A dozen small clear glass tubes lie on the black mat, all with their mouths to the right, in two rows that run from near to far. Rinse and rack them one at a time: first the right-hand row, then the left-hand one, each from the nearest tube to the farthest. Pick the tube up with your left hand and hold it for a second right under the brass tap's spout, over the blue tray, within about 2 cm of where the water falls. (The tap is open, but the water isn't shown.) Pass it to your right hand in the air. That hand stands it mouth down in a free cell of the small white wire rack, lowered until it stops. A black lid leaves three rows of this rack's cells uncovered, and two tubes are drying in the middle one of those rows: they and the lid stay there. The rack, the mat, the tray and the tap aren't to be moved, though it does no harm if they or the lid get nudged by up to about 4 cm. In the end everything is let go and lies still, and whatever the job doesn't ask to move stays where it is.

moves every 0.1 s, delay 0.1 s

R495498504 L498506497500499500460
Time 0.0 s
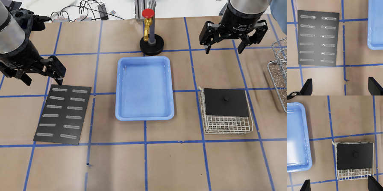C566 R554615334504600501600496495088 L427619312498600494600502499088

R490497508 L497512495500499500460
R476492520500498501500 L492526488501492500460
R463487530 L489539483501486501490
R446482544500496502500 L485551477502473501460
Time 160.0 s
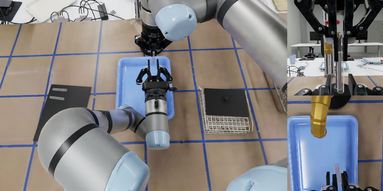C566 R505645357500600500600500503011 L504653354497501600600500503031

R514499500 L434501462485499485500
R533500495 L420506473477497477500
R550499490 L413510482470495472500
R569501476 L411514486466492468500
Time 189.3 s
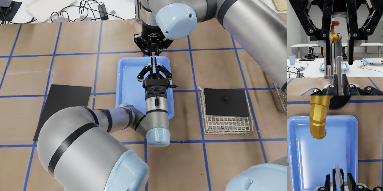C566 R505645357500600500600500502030 L505652357497500600600500503011

hold
hold
R501499500500499500470
R501499499500499500470
R501499499500499500470
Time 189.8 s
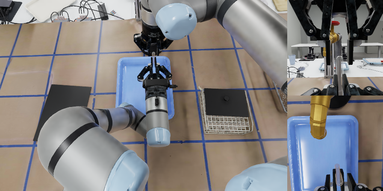C566 R505645357500600500600500502030 L505652357497500600600500503011

hold
R500499500500500500481
R500499500500500500490
R500499500500500500490
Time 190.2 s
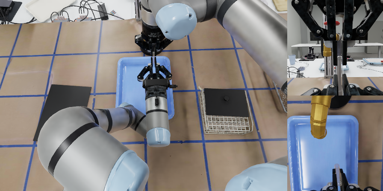C566 R505645357500600500600500503010 L505652357497500600600500503011

R500499500500500500490 L500500500500500500520
L500500500500500500520
L500500500500500500520
L500500500500500500520
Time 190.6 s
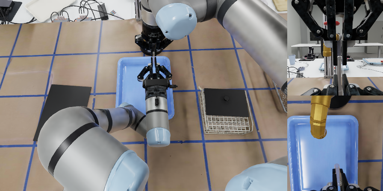C566 R505645357500600500600500503010 L505652357497500600600500503013

L500500500500500500516
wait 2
L499500494
L499500487
L493499470
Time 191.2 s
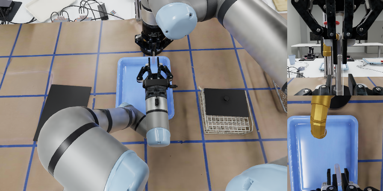C566 R505645357500600500600500503010 L505652357497500600600500503031

L488496455
R506501500 L465490450
R513501499 L444486449
R532501495 L430482460
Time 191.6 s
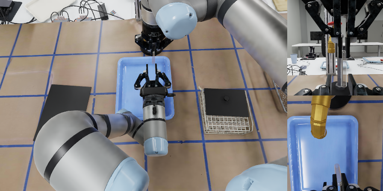C566 R505645357500600500600500503010 L502652348497501600600500503031

R549501491 L423479470
R569501480 L428480480
R584501470 L436481487
R592502457500501500490 L451484492
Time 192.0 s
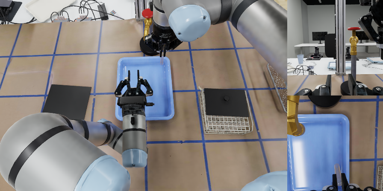C566 R516645355500600500600500503010 L484648341497501600600500503031

R596503447 L464487495
R594504438500503500490 L477491497
R592505431500503500490 L487494498
R589506426500503500490 L493496499
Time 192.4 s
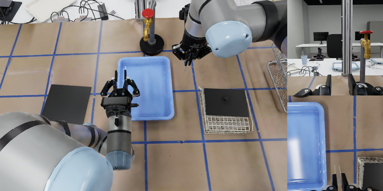C566 R538645344500600500600500502010 L475646339497501600600500503031

R586506422500503500490 L497497499
R584508420500503500490 L498497500
R582511418500503500490 L499497500
R579515421500503500490 L500498500
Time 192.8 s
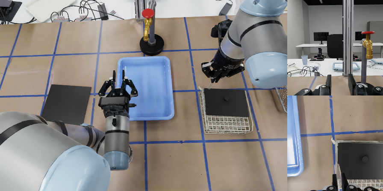C566 R560646326500600500600500499010 L473645339497501600600500503031

R577519423500503500490
R570525430
R563530437
R553535449
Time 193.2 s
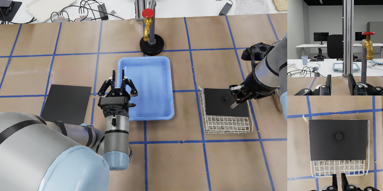C566 R579650308500600500600500497010 L473645339497500600600500503031

R544539458
R532538470
R524537479
R515530487
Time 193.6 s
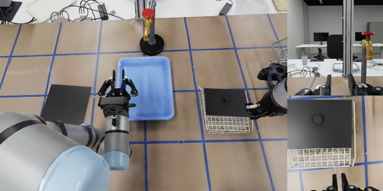C566 R590659298500600500600500496010 L473645339497500600600500503031

R509524492
R505516495
R502511497
R501507498
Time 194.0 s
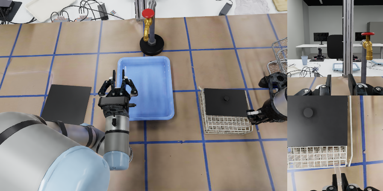C566 R593665295500600500600500496010 L473644339497500600600500503031

R500504498
R500503499
R500502499
hold
